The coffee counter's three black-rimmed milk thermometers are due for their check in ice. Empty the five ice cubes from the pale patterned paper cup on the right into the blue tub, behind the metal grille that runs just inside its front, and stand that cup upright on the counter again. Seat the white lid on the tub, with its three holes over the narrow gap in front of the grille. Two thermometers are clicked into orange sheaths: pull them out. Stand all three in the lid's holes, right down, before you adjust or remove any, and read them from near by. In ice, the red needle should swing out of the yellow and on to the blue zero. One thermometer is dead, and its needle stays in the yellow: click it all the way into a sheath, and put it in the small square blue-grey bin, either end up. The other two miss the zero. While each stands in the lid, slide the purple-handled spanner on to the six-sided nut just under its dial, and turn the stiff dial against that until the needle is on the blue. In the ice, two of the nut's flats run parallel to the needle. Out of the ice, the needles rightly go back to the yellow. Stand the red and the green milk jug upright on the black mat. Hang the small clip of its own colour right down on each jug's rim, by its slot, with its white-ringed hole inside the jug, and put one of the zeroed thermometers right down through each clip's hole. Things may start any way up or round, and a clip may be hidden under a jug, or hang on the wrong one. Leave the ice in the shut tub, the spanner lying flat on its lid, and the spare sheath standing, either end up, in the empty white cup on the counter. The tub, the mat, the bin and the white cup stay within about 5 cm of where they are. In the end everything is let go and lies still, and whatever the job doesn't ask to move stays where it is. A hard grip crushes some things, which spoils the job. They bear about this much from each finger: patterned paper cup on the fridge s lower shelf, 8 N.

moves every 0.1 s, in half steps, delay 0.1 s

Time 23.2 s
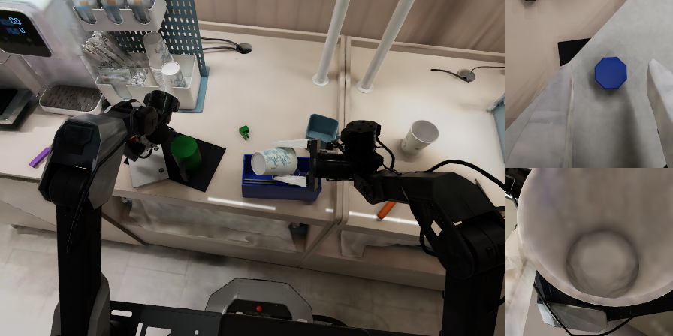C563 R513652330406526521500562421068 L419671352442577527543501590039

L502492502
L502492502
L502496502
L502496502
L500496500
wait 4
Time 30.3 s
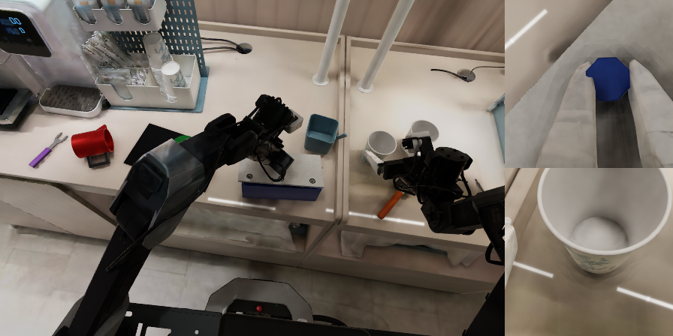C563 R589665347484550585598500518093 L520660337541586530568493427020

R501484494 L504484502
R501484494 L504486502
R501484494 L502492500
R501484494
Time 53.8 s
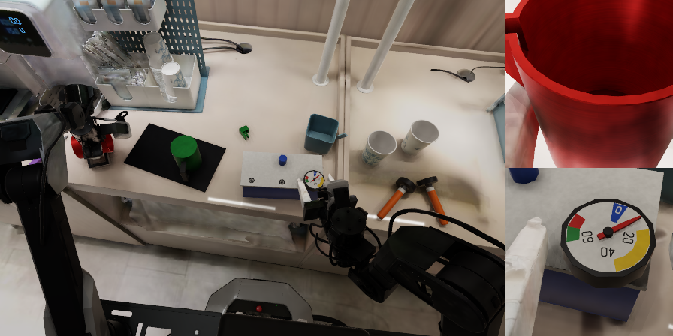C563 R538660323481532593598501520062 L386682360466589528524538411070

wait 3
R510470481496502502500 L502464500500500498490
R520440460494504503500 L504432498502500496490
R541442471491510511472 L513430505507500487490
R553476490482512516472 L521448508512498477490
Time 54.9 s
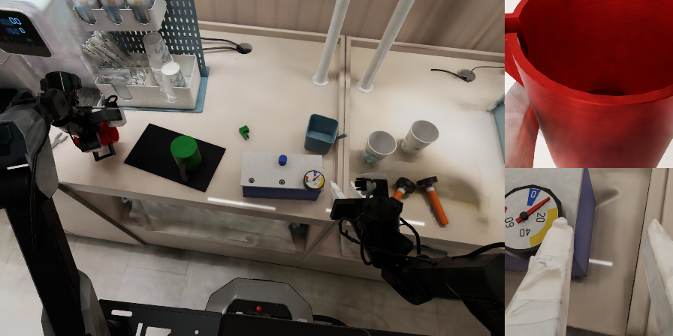C563 R556655319489550586599516504035 L394672360490594534533535413070

R559516508475516515500 L524492499509500471490
R551508509485516510500 L516492498506500479490
R549506509485514512500 L512494499506498481490
R557516508475514515500 L522494500507500471490
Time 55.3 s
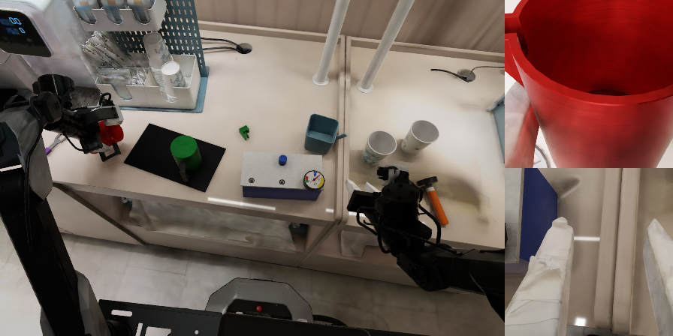C563 R563659319489561578597524494035 L399672360507592538540533414070

R553508510483514510500 L514496499504500479490
R549506511485514510500 L512496501506498481490
R557516506477516514500 L524496501509500471490
R551512507483514510500 L516496498506500479490
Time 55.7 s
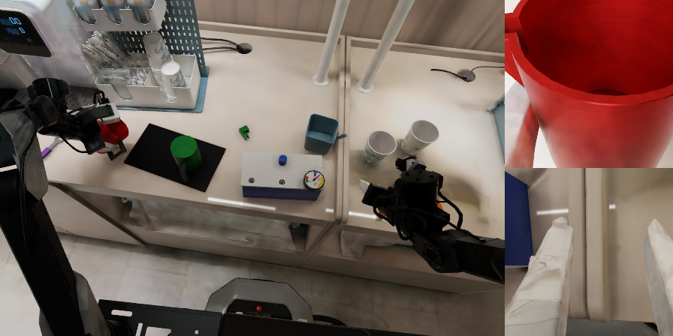C563 R575662320491572569593531480035 L405671361525587543545528415070

R551512509483514510500 L514496497504498479490
R559518508475516515500 L524492501509500471490
R551512509483514510500 L516494500506500479490
R549512511483514510500 L514498499504500479490
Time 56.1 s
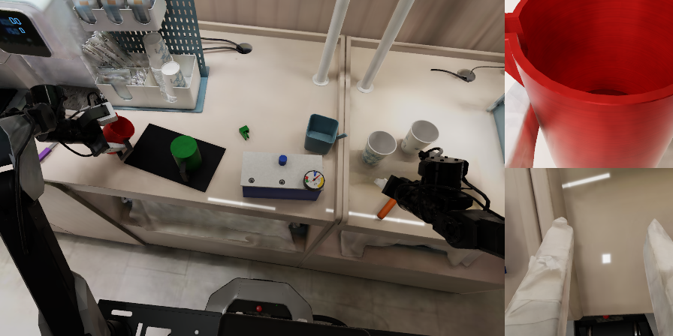C563 R586665322492580560588534467035 L409671360538580546550524417070

R557518508475516515500 L524496499507500471490
R551512511483514510500 L516502498504500479490
R551512509483514510500 L516504496504500479490
R557516506475516515500 L526500499507500469490
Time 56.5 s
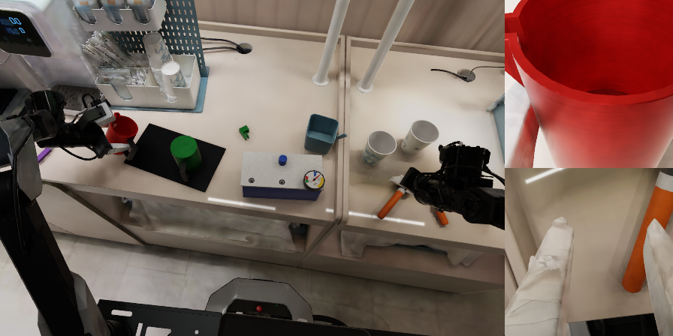C563 R593668322490586550583535457035 L413670361550572549553519417070

R551512511483514510500 L518502498504500479490
R547512509485512508500 L516506496504500479490
R545512505481512510500 L518500500505500475490
R549512511483514510500 L516504496504500477490
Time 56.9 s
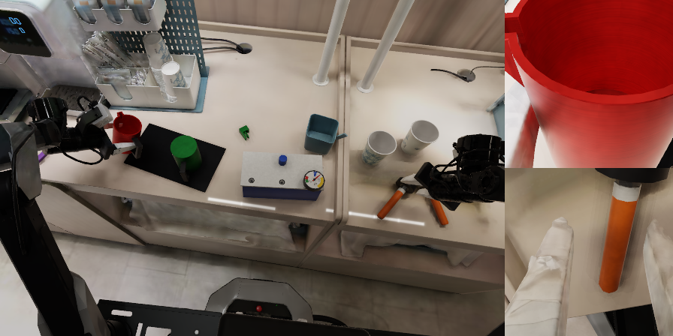C563 R604670323486592537575534443035 L419669361563558552556512418070

R529510507491508507500 L522504498505500475490
R509502505 L526504497507500473490
L522506496504502479490
L520508496502502482490
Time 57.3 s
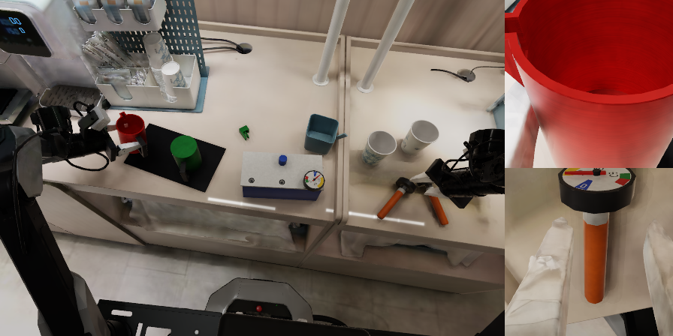C563 R608672324485593534572534439035 L422669360571544554558506419070

L518502500504502481490
L520504498504502483490
L514506497503502488490
L516506496503502488490
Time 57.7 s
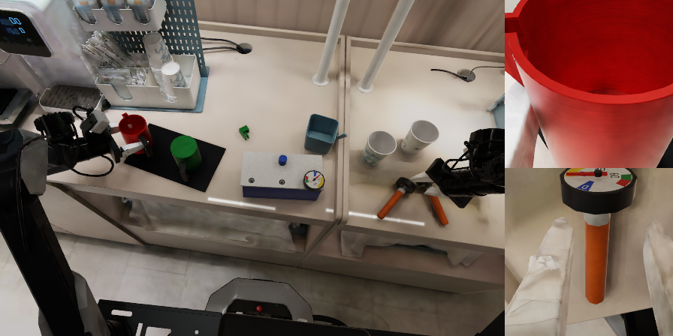C563 R608672324485593534572534439035 L425668361576534555558502419070

L516502498502502486490
L518504498502504486490
L512506499501502492490
L506508497
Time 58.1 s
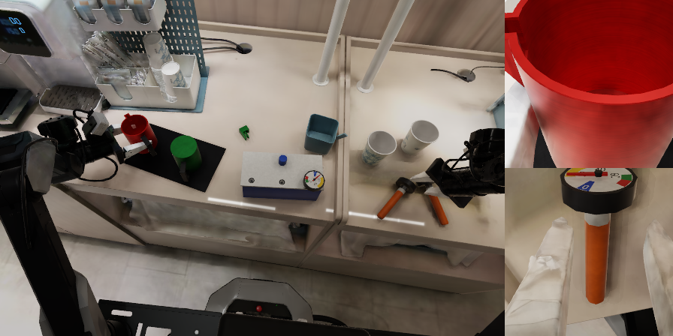C563 R608672324485593534572534439035 L428668361579526555558498419070

L504504498
hold
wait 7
R481522494 L504518502
R464546488500502498500 L506538503502498498490
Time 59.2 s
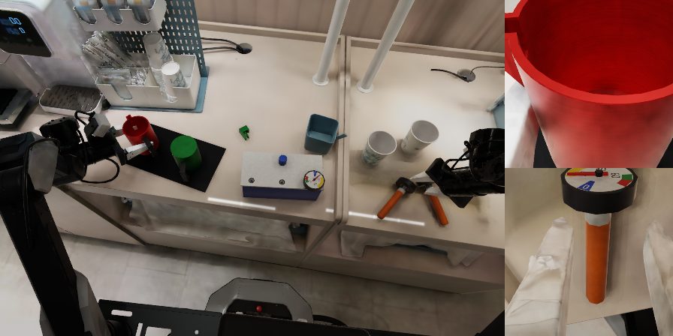C563 R607672324485592535571535439035 L428669361579526556558499418070

R461558488 L506544501
R467560491 L504546498
R482550502 L500524498498500498516
R490544505 L498504502500498500516
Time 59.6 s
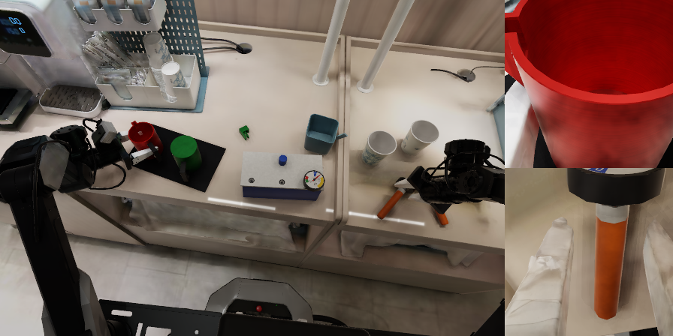C563 R600682323485593534572534439035 L429676361579524556558498418071

R499524506 L498504500500498500514
R502512500 L500506500
R502504500500502500466 L476494484
R502502500500502500466 L454480467
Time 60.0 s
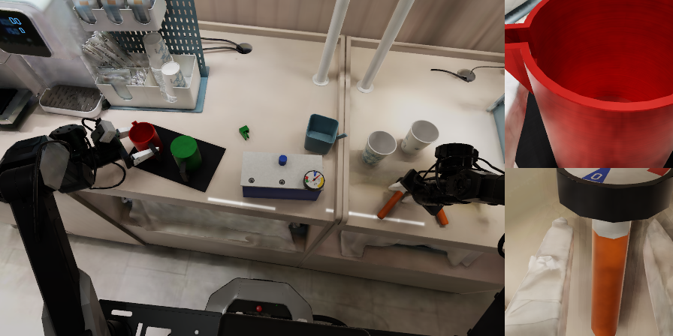C563 R600686324485593534571534439019 L429675360580524555557499418085

R502502500500502500481 L453476475
R502502500500502500482 L460456482
R502502500500500498482 L472448479
L474448483
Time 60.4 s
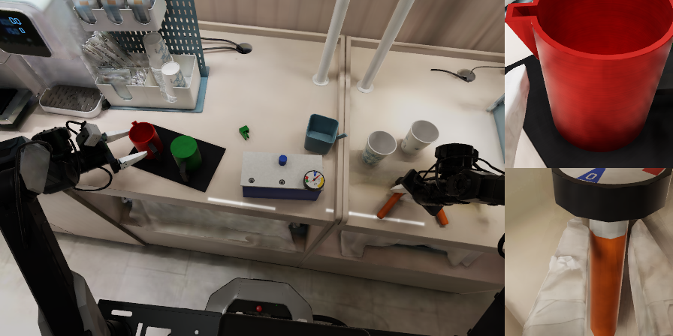C563 R600686324485593534571534438019 L422669354580524555557497418085

L501448488500498500486
L533450488498498496486
L541458490498500496492
R500478502 L551466490
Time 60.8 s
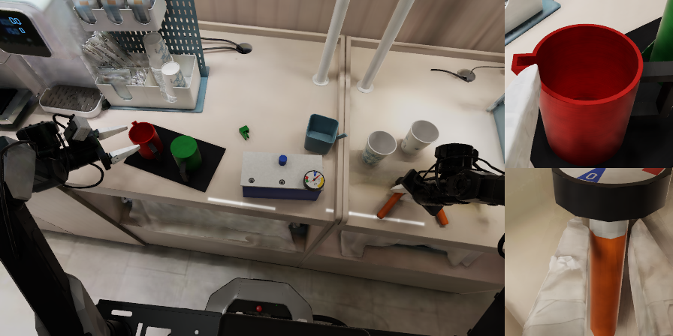C563 R600686324486593534571534438019 L425658353580523556558496418072

R498456502502498500490 L557470492496498496500
R495438507506496501490 L569468491
R495450509506496501490 L549476493500502498500
R487464509508490501490 L549478491498502496500
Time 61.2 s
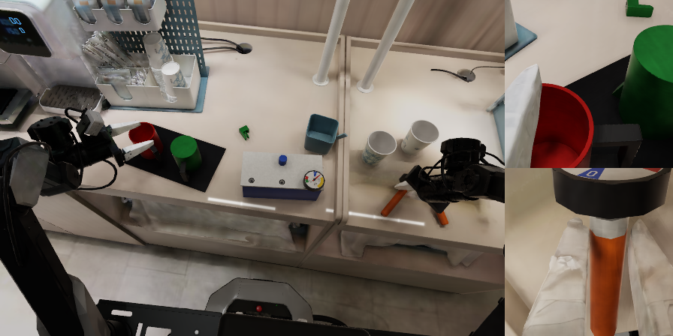C563 R600677324486593535572534439019 L437653351581522555557492418072

R479472506510486499490 L557478492496498496500
R477472507512484499490 L571470490498500496500
R483476506510488501490 L553476492
R481480508510486501490 L551480492500502496500
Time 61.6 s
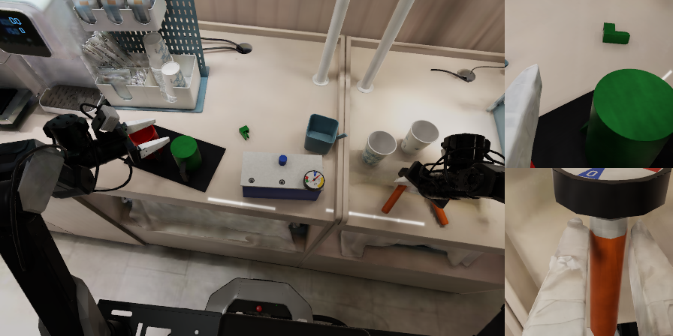C563 R597673325484590540577536448019 L448648350581521555557489419072

R477480509512482499490 L558480494497500494500
R473476511516480498490 L573476490498502496500
R479480508512486499490 L553482490
R479482508512486499490 L551480490498500496500
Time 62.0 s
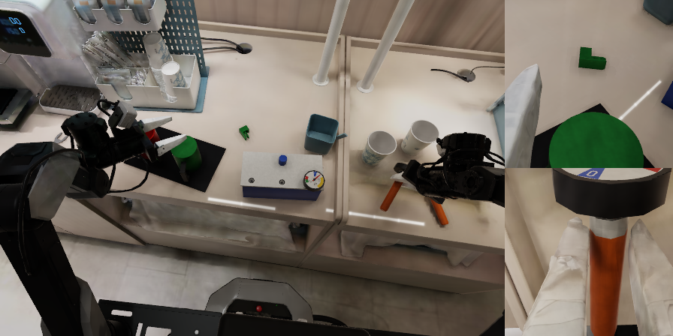C563 R594671327482588544583538459019 L458645350582519554557485419072

R475482509514482499490 L558482494495498494500
R473478511516480498490 L575478490497502494500
R481482508512486499490 L555484492
R481480508512486501490 L553484492500502498500
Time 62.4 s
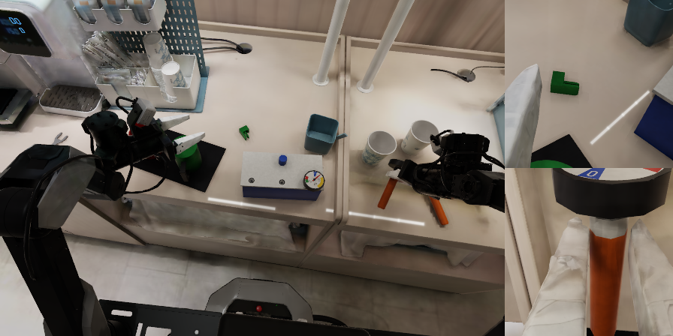C563 R590668328479584549588539471019 L470641348582518554557481420072

R477478509514482499490 L560480496498498496500
R473476511516480498490 L574476492497500494500
R479480506512484501490 L555480492
R481482506512484499490 L553486492498502496500
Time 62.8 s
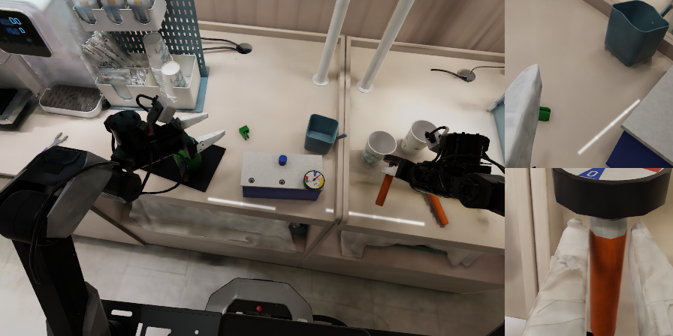C563 R586665330474581553591539485019 L481638347582517554557478420072

R477480509514482499490 L562486493495500494500
R471476511516480498490 L576486492495500494500
R479480508512486499490 L555492492
R481480508512486499490 L553492492498502496500
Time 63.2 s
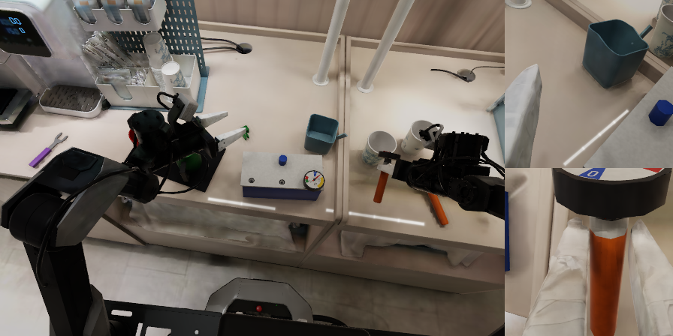C563 R582662332469576557593538499019 L495634346583515553555475421072

R477478509514482499490 L560490496495500494500
R473476509516480498490 L576488492495502494500
R481480506512484501490 L556494494
R481480506512484501490 L554496494496500496500
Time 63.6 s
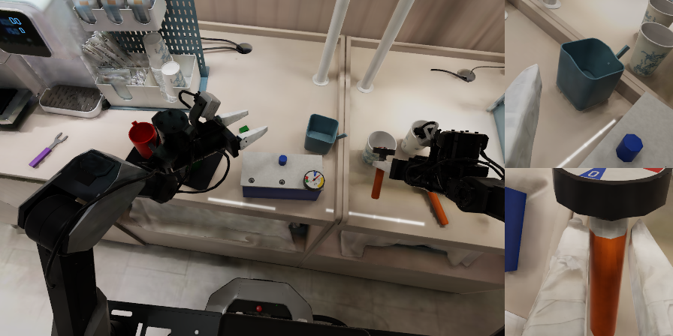C563 R579659333464572559593536513019 L507631344584513552554471421072

R477478511514482499490 L562494495496498496500
R475474513516482498490 L577492490496502496500
R479476510512486499490 L555494492
R479478510512486499490 L554494496496500496500
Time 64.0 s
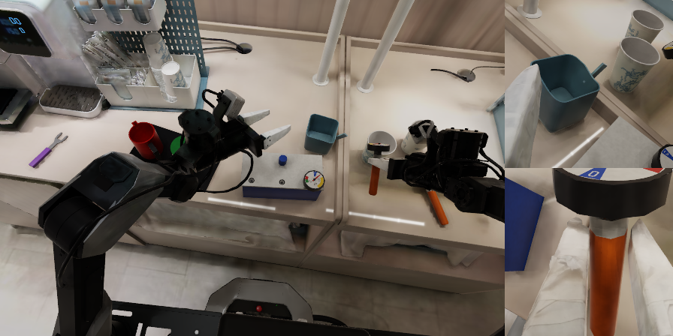C563 R575656335459568561591532526019 L518629343585511552553468421072

R475478511514480499490 L562492497495498494500
R473476511516478498490 L576492492495500494500
R481482508512486499490 L555498492
R481482508512486499490 L554496494498500498500
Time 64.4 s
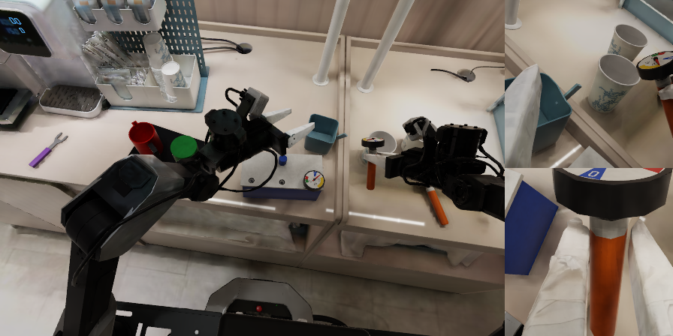C563 R572653336454564561588527538019 L530626342585510553552464423072

R475478509514482499490 L564494495496500496500
R473476511516480498490 L576492492495502494500
R479480508512484501490 L556498494
R475476511516480498490 L524504499
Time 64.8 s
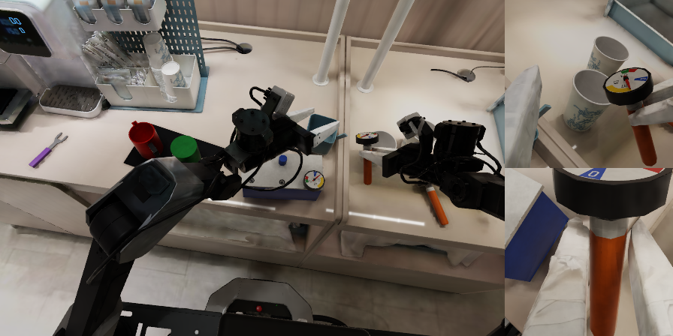C563 R568650338448560561584522550019 L542624341585508552551461423072

R465470514522472496490 L504506504
R460464516524468497490 L498506504
R460464516524468497490 L496508504
R463468514522472498490 L496508504
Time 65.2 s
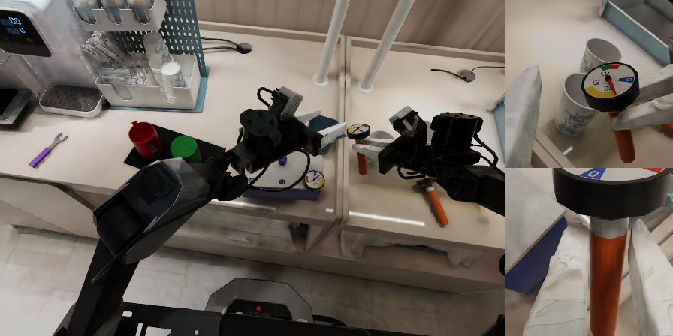C563 R561645340437552558572510569019 L543623341585508552550461423072

R469472511518476498490 L496508504
R475478509514480499490 L498506504
R485486506508488499490 L498504502
R484486504506490499490 L498504502
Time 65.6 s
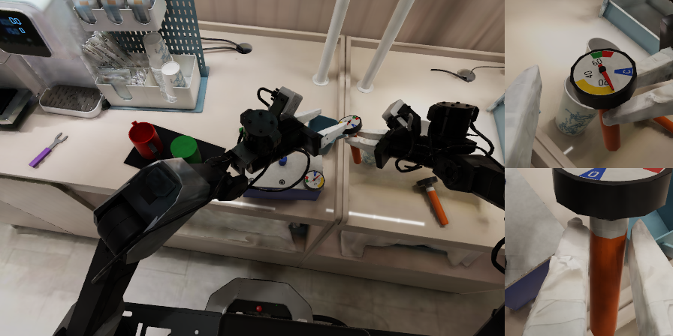C563 R557641342431548554563501578019 L543624341585508552551461423072

R484484502508488499490
R482484504508486499490
R484486504508488499490
R484486504508488501490
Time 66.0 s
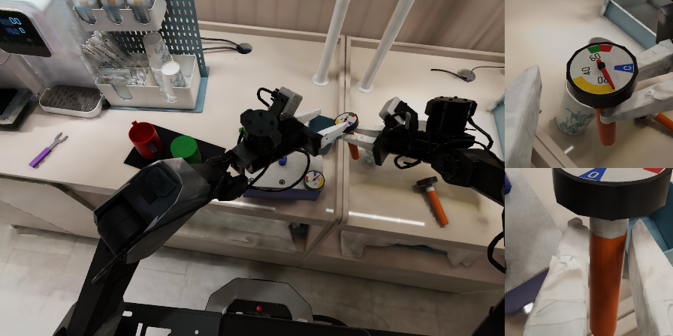C563 R555640343429547552558497582019 L543624341585508552551461423072

R484486502508488501490
R488488501506492499490
R494492499
R496494498
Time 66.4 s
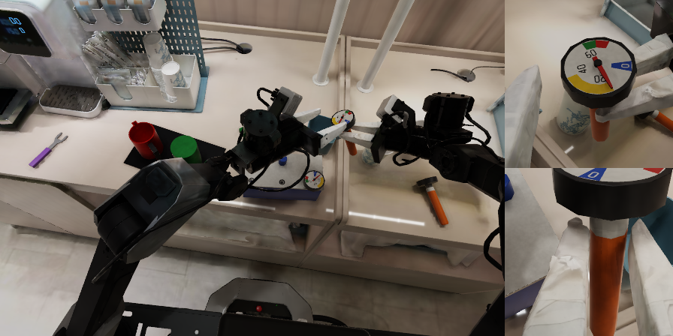C563 R553638344427546550553493584019 L543624341585508552551461423072

R496494498
R496494498
R496494498
R498496498
hold
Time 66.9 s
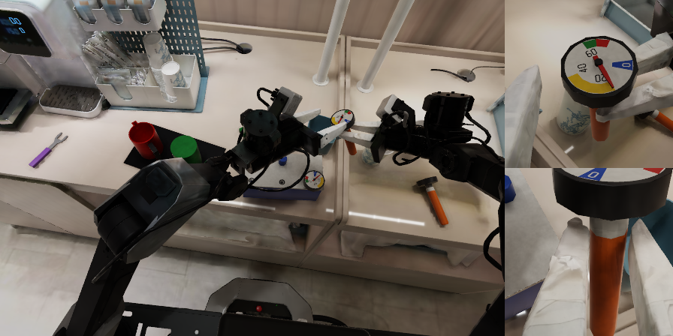C563 R552638344426545550553493585019 L543624341585508552551461424072

hold
hold
L521520508496494498500
L542540516494490497500
L541538504
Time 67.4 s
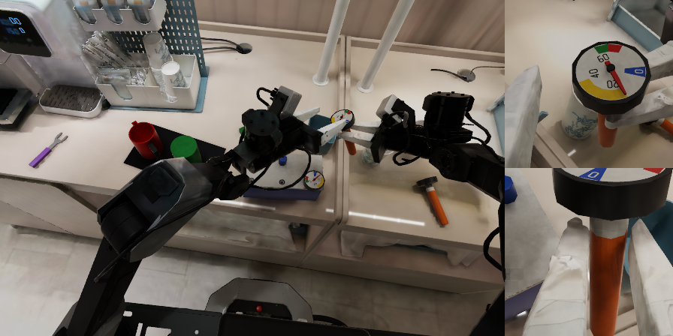C563 R552638344426545549552493585019 L545627344582508557555458427072

L538526502
L536506514
L525496509502500498460
L514500499500500498460
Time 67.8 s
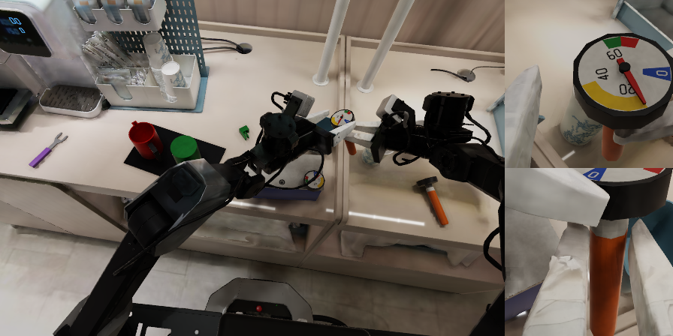C563 R552638344426545549552493585019 L550630346582509556554458427065

L506504495498500500460
L502508500498500502460
L502508500498500502460
L502508500498500502460
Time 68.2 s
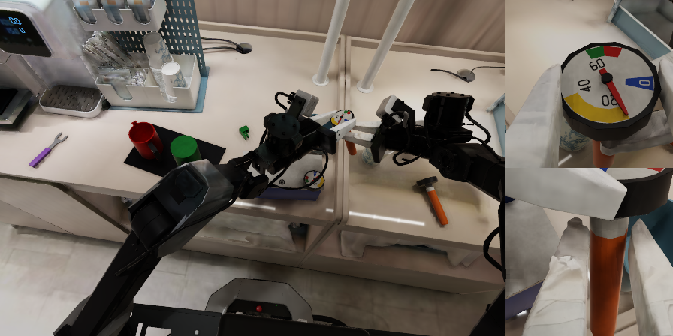C563 R553638344426546549553493585019 L552629346582508556554458427050

R502502500 L498502500
R506506499 L494494503
R508516497 L490486503
R508520495 L487474505
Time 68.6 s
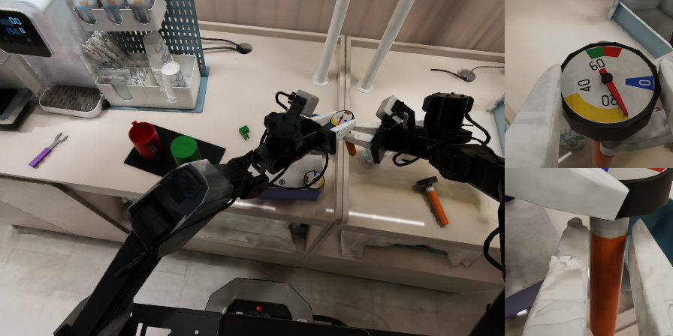C563 R552639343425545549552493585019 L552630345583510556554457427050

R514528497 L481464510
R520536496 L475450515
R526546497 L472438519505498493490
R532550497496506498490 L467424526507496491490
